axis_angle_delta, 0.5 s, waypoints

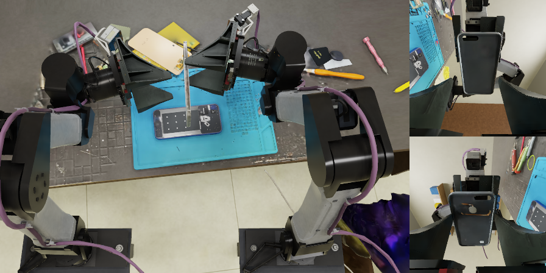R 340 -6 177, 19 98 0, -2 1 -100, 80. L 309 47 172, 31 -95 -1, 3 0 100, 86. Camera -1 0 852, 29 -4 -96, 0 -100 5

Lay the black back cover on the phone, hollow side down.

right position: -0.1 0.0 0.0; rotation: -0.41 -0.50 -0.76 0.7; gripper: 6.8
left position: 0.5 -0.3 1.8; rotation: -0.13 -0.99 0.01 2.4; gripper: 8.7
